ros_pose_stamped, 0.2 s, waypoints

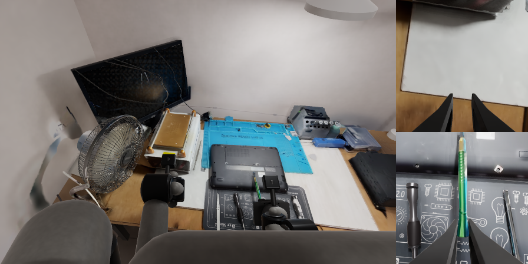R 343 -152 57, 61 -1 -79, 0 -100 1, 12. L 384 152 75, 44 1 -90, 0 -100 -1, 20. Base. Camera 65 59 690, 70 0 -72, 0 -100 0
right_pose: {position: {x: 0.3432, y: -0.1525, z: 0.0566}, orientation: {x: 0.946, y: 0.000, z: 0.324, w: 0.006}}
right_gripper: {position: 0.0117}
left_pose: {position: {x: 0.3845, y: 0.1523, z: 0.0746}, orientation: {x: -0.974, y: 0.000, z: -0.225, w: 0.004}}
left_gripper: {position: 0.0195}
base: {forward: 0.0000, left: 0.0000, turn_left: 0.000}

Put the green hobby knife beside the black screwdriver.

right_pose: {position: {x: 0.3432, y: -0.1528, z: 0.0566}, orientation: {x: 0.947, y: 0.000, z: 0.321, w: 0.008}}
right_gripper: {position: 0.0000}
left_pose: {position: {x: 0.3845, y: 0.1528, z: 0.0746}, orientation: {x: -0.974, y: 0.000, z: -0.226, w: 0.008}}
left_gripper: {position: 0.0201}
base: {forward: -0.0098, left: -0.0002, turn_left: 0.000}
